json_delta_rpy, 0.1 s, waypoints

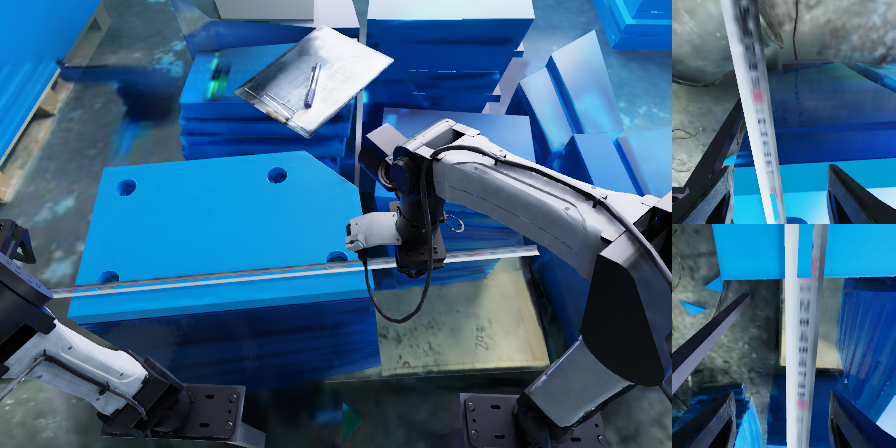R 226 -90 269, -5 -3 -100, 99 12 -5, 54. L 171 519 281, -1 -1 -100, 100 5 -1, 55. Camera -72 8 888, 50 3 -87, 4 -100 -2

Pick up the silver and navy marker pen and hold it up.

{"right": {"position": {"x": 50.0, "y": 1.8, "z": 50.0}, "rotation": {"roll": 19.0, "pitch": -0.6, "yaw": -2.0}, "grip": 0.72}, "left": {"position": {"x": 83.6, "y": -97.0, "z": 40.0}, "rotation": {"roll": 12.5, "pitch": -7.0, "yaw": -20.7}}}
